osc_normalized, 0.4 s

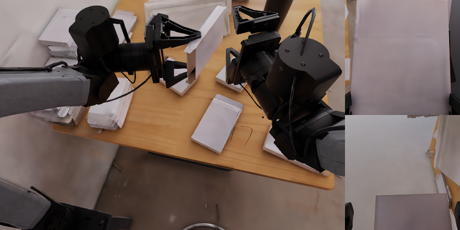R 416 -26 236, 89 45 -5, -5 1 -100, 97. L 362 51 227, 21 -98 -2, 5 -1 100, 86. Camera 63 1 546, 43 18 -88, 20 -98 -10

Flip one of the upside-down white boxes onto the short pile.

[-0.084, -0.103, -0.073, -0.186, 0.119, 0.062, -1.00, -0.140, 0.222, -0.090, 0.236, -0.116, 0.287, -0.71]
